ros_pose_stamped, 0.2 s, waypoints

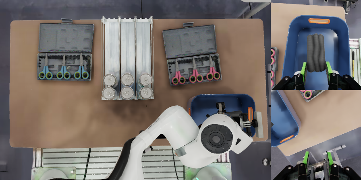R 512 -564 240, -1 -2 -100, 90 -44 0, 43. L 356 -370 135, 4 -50 -87, -100 -8 0, 43. Camera 442 1 856, 5 -3 -100, -1 -100 3
right_pose: {position: {x: 0.5122, y: -0.5642, z: 0.2403}, orientation: {x: 0.850, y: 0.527, z: -0.010, w: 0.004}}
right_gripper: {position: 0.0431}
left_pose: {position: {x: 0.3561, y: -0.3697, z: 0.1353}, orientation: {x: 0.711, y: -0.654, z: 0.189, w: 0.176}}
left_gripper: {position: 0.0432}

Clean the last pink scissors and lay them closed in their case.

right_pose: {position: {x: 0.5126, y: -0.5645, z: 0.2405}, orientation: {x: 0.850, y: 0.526, z: -0.011, w: 0.004}}
right_gripper: {position: 0.0426}
left_pose: {position: {x: 0.3555, y: -0.3706, z: 0.1336}, orientation: {x: 0.710, y: -0.655, z: 0.190, w: 0.175}}
left_gripper: {position: 0.0025}
